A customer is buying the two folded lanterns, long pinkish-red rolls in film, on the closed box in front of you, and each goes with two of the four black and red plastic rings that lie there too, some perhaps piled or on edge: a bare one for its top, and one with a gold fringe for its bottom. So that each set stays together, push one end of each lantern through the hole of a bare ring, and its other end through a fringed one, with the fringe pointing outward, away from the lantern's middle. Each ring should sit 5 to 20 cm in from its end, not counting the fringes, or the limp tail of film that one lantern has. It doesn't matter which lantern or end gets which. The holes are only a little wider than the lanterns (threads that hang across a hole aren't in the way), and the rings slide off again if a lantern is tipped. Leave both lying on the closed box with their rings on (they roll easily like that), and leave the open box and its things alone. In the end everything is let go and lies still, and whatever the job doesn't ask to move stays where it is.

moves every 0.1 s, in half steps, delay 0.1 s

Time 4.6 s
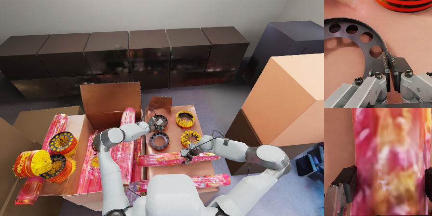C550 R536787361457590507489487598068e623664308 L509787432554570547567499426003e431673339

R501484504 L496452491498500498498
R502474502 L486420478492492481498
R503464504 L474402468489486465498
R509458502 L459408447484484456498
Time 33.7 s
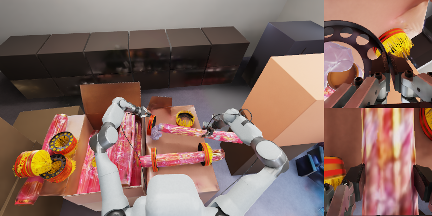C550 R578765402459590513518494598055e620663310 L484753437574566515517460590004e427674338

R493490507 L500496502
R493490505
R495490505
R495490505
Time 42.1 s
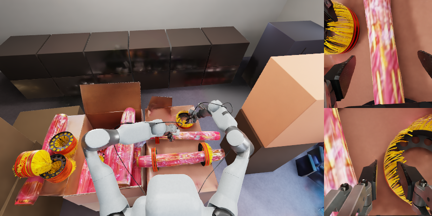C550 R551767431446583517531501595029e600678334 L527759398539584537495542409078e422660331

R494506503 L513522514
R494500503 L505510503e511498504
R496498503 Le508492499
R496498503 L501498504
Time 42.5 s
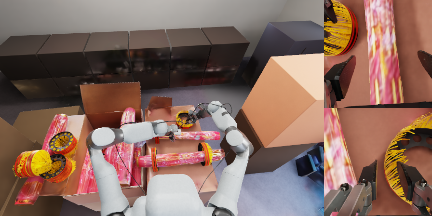C550 R551768431446583517531501595029e600679334 L530763400539584537498541409078e427661333

R496498503
hold
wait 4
R494524501 L509520506
R490548502 L517542513
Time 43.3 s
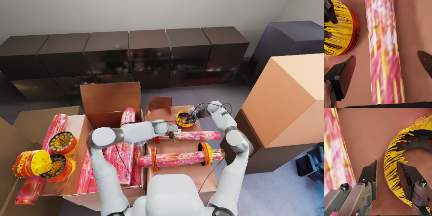C550 R550768432446582517531500595029e599680334 L530763401539584537498541409078e428661333

R487566498 L524564520498502498500
R488568500 L525570526e544534528
R488558502 L523564526e543532524
R490550502 L521556525
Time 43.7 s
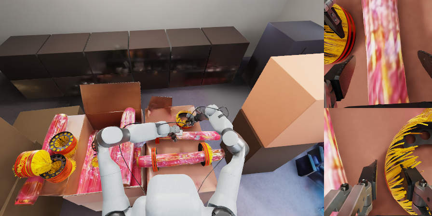C550 R548780432446582517531500595029e597685336 L535774405541584536498541409078e434667338

R494536503 L518544521
R496528503 L514538518
R498518502 L508526513
R498512502 L506518509
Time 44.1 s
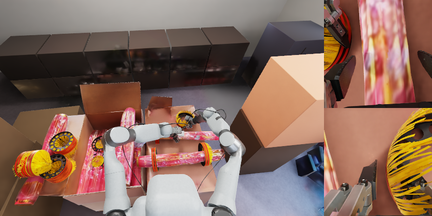C550 R547787433446582517531501595029e596690338 L539782408541584536498540409078e440673341

R498508502500500500471 L503512506502500498460e493524505
R498508500500500500471 L503510504502500498460e491524506
R500504500500500500482 L502508500500498498460
L504502499500500500460
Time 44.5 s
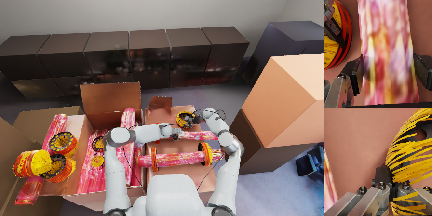C550 R546789433446582517531500595003e595691338 L539785410541583537498541409054e440676342

L504502497498500500460
L504502497498500500460
L504500497
L504500497
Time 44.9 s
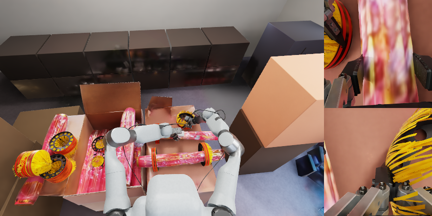C550 R546789433446582517531500595003e595691338 L539785410540584537499541409053e440676342

R506476497498502502498 L501486496
R509450496 L500472498
R525422493492512520498 L492454500
R539408493487522537498 L481440508
R565420488484530546498 L466430513504502499490
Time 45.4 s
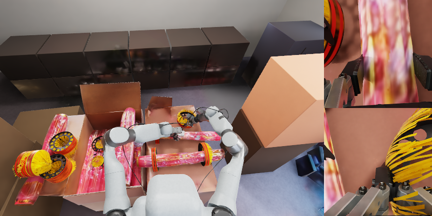C550 R548778431438577516535508593003e600689336 L538781409540584535498540408053e438673341

R568428485483530548498 L455430510
R570440481481528548498 L439434511502510498490
R572444480481528548498 L429440511502516498490
R578446479481530548498 L420446517502516498490
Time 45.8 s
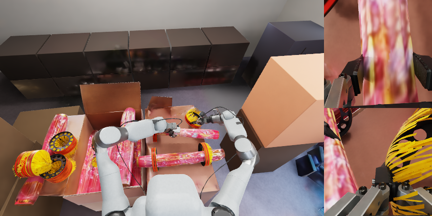C550 R561764428419555522546535582003e613693327 L530769409544584533492540409053e430666336

R579446477483530548498 L419452515502516498490
R572446472483528548498 L418454518502512498490
R567444469481526548498 L417454522502508500490
R563440466481526548498 L423452525e468476469
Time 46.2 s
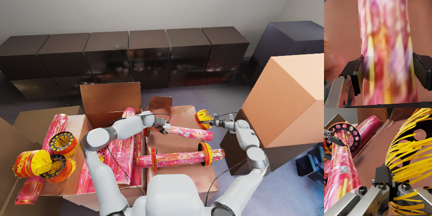C550 R577753423411529535545560566003e626698315 L514761410548583527482539410052e419662330

R560438462481528548498 L430452527504500497490
R553434457481526550498 L443450531
R544432455481526550498 L450452536
R536428453481526550498 L478452543502496498490
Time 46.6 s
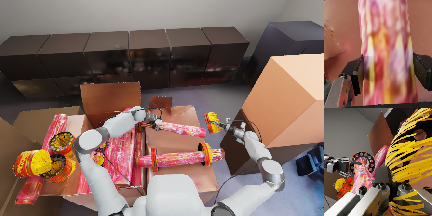C550 R591740417415504552532582547003e637699298 L502754414549583526481540410052e414660326

R531422447483524550498 L497456547502494498490
R517424450487518541498 L512460544
R508428454490516534498 L517466537
R484442468494508522498 L513472534
